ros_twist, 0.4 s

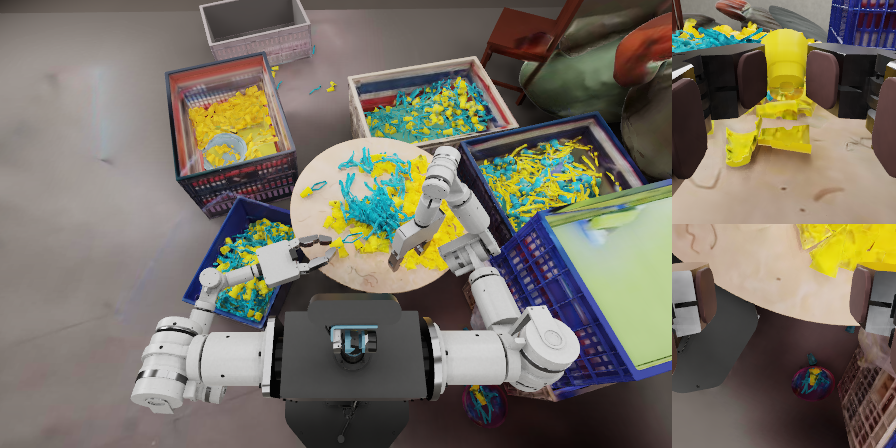R 370 -212 166, -1 -1 -100, 50 -87 0, 101. L 456 52 94, 37 -93 -7, -93 -37 1, 28. Camera -102 27 1354, 46 1 -89, 0 -100 -1

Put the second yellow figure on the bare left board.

right_twist: {linear: {x: 0.005, y: -0.001, z: 0.005}, angular: {x: 0.00, y: -0.01, z: 0.00}}
right_gripper: {position: 0.101}
left_twist: {linear: {x: 0.117, y: 0.143, z: 0.004}, angular: {x: 0.04, y: 0.03, z: 0.34}}
left_gripper: {position: 0.027}
